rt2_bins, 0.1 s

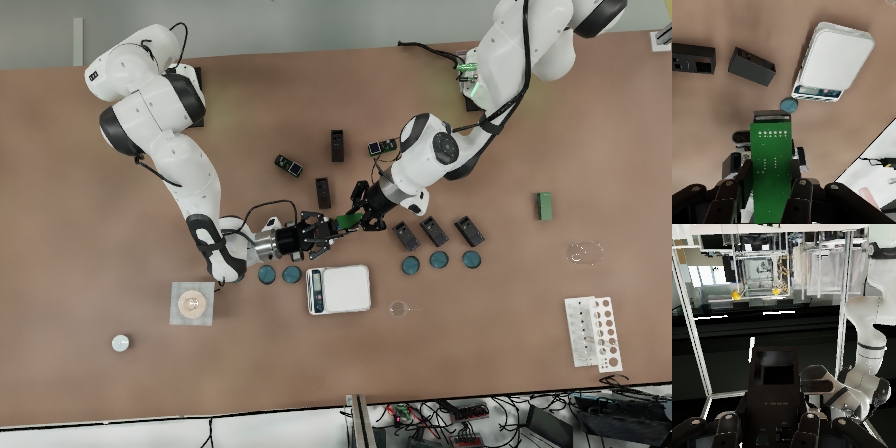R 459 -23 267, -14 95 29, -99 -15 1, 41. L 444 21 321, 29 -53 -80, 95 29 15, 34. Camera 584 -39 1525, -11 1 -99, 7 100 0

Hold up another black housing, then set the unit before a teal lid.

0 128 128 128 128 128 128 252 128 128 128 128 128 128 255
